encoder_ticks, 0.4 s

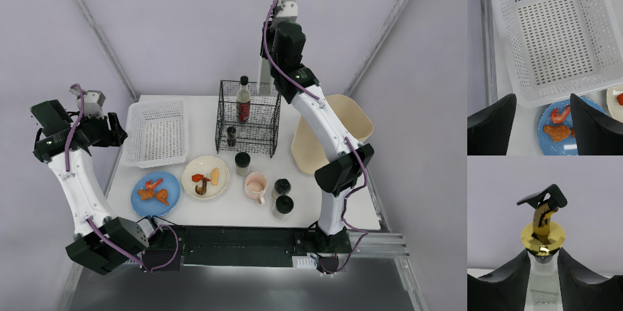R joints 29 115 128 -10 26 -2, 544 -93 458, 100 5 6, 5 -100 1, 27. L joints 35 67 75 -50 33 25, 285 412 290, 83 -6 -56, -7 -100 0, 56. Camera -123 10 837, 51 2 -86, 2 -100 -1
2373,3359,3505,1935,2340,2027,27,2450,2806,2905,1474,2421,2330,56

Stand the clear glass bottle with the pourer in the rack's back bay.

2373,3359,3500,1930,2340,2027,0,2450,2806,2905,1474,2421,2329,56
